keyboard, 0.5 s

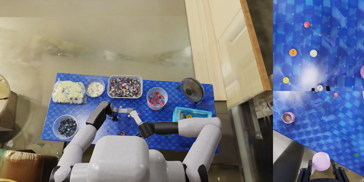R 55 1235 151, 0 100 1, 89 0 45, 42. L -133 1396 301, 16 99 0, 1 -1 -100, 26. Camera 1419, 1 94 34, 100 -1 0

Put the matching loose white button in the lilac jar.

R> x42 L> f7 s1 x1
